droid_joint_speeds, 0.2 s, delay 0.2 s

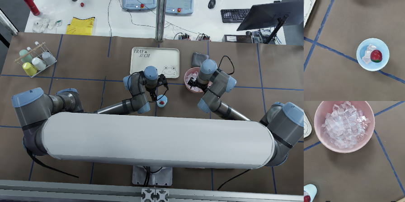R joints 46 -61 124 -119 120 80, 429 -258 278, 0 0 -100, -44 -90 0, 88. L joints -32 -140 -95 -76 -112 0, 436 34 172, 0 0 -100, -92 -40 0, 88. Camera -173 14 1633, 36 1 -93, 4 -100 1

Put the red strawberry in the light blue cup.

[0.00, 0.00, 0.00, 0.00, 0.00, 0.00, 0.00, 0.00, 0.00, 0.00, 0.00, 0.00, 0.00, 0.00]
